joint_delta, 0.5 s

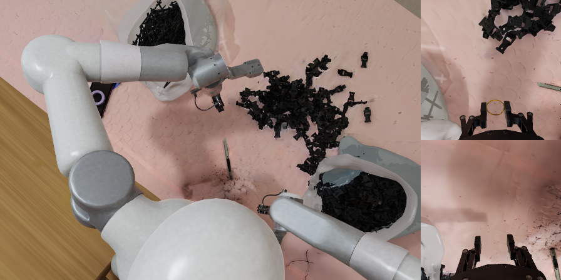R joints 83 30 -128 -117 -39 -18 55, 221 -90 74, 0 0 -100, -51 86 0, 39. L joints -67 59 92 -103 -116 58 40, 367 260 121, 8 -3 -100, -40 -92 0, 26. Camera 110 56 1194, 14 12 -98, 66 -75 0

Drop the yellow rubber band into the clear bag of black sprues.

R500500500500500500500501 L459659462546765554162497
